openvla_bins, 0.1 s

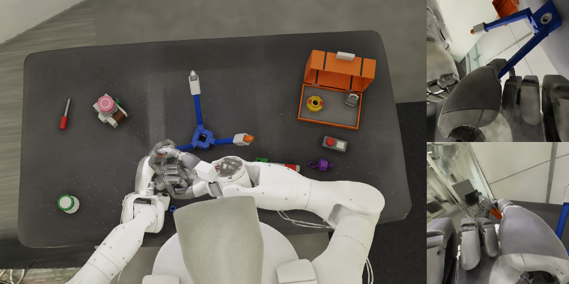R -152 31 1328, -76 -62 -17, 64 -70 -30, 14, tips -45 -86 192, -42 -104 191, -23 -77 97, -4 -81 91, 15 -88 82. L -104 21 1452, 80 -55 23, -59 -77 22, 15, tips -41 85 194, -40 108 193, -21 75 100, -1 76 94, 18 83 84. Camera 1538, 0 -24 -97

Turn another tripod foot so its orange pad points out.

128 128 128 128 128 128 0 128 128 128 128 128 128 128 128 128 128 128 128 128 128 128 128 128 128 128 128 128 0 128 128 128 128 128 128 128 128 128 128 128 128 128 128 128
